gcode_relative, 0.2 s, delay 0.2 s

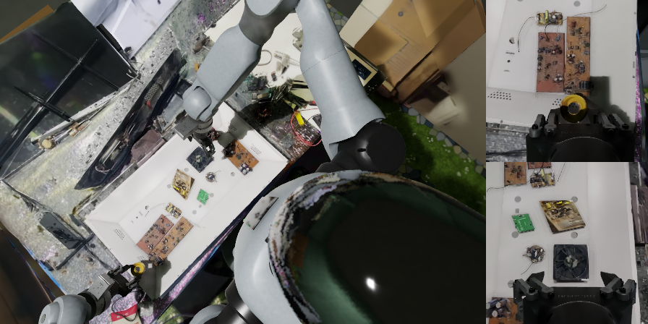R 402 -68 115, 2 26 -97, 100 -9 0, 92. L 288 404 95, 0 -27 -96, -100 -2 0, 46. Camera 101 35 1076, 14 -17 -97, -78 -63 0

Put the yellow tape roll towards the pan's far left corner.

T1 G91 G1 X0.0 Y0.0 Z0.0 A0.0 B0.0 C0.0 S92.2
T2 G91 G1 X21.4 Y-14.4 Z-0.7 A0.0 B0.4 C-3.2 S38.4
